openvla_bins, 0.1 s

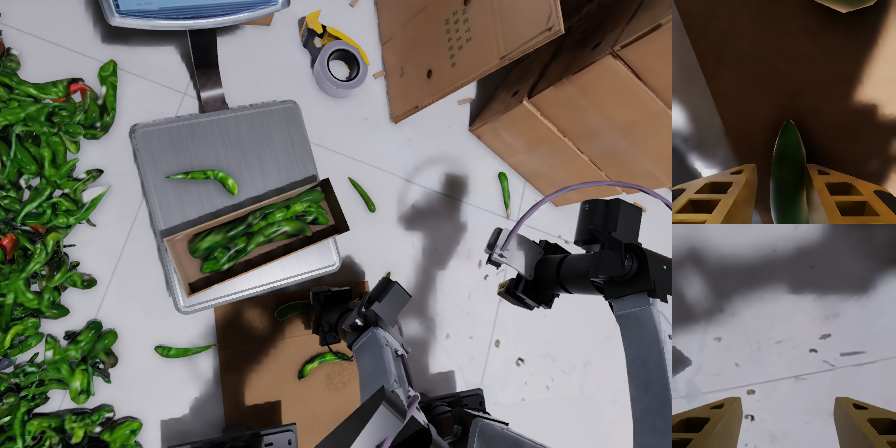R 303 87 717, -26 11 96, 48 -84 23, 44. L -40 162 836, -47 -10 87, -1 99 11, 24. Camera 851, 25 -11 -96

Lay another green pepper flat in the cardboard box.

128 128 128 128 128 128 122 128 128 128 128 127 128 41
